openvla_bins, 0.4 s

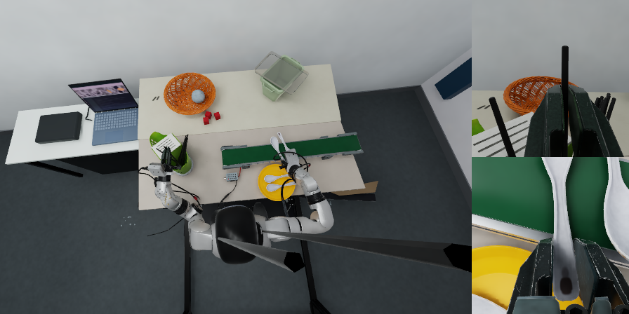R 237 16 949, -23 -39 89, 94 -33 9, 15. L -281 -31 788, 7 -99 10, 99 6 -12, 4. Camera 987, -1 -30 -95

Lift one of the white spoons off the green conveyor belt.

101 119 103 147 116 119 0 129 129 134 128 129 128 86
